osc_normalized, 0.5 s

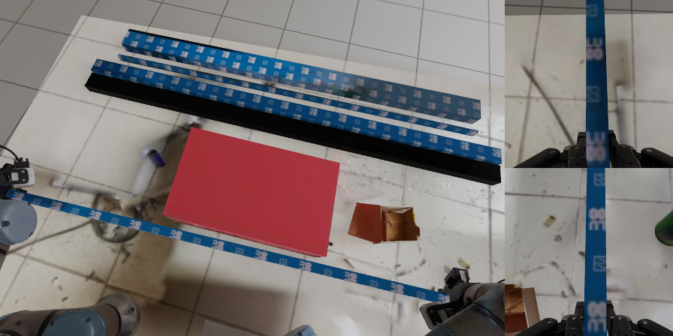R 325 -500 234, 1 -22 -98, -100 -6 0, 25. L 263 618 234, -1 23 -97, 100 5 0, 25. Camera 277 -36 938, 32 9 -94, 28 -96 0

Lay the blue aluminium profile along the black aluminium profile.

[0.730, -0.113, -0.006, -0.006, 0.002, -0.012, 1.00, 0.806, -0.111, -0.002, -0.003, -0.001, -0.012, 1.00]
